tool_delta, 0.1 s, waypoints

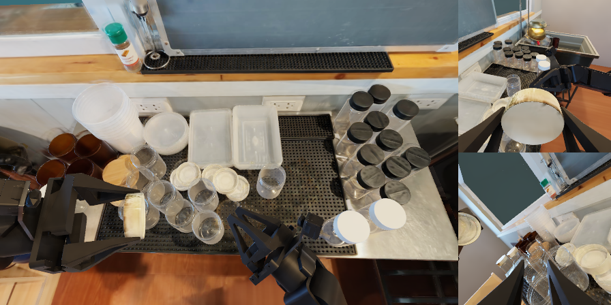R -3 404 79, -72 -10 69, 50 62 61, 25. L -144 301 61, 95 27 18, 20 -6 -98, 60. Camera 576, -4 89 45, 100 4 0

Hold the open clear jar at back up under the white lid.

R511527484483502479548 L514500505501496476485
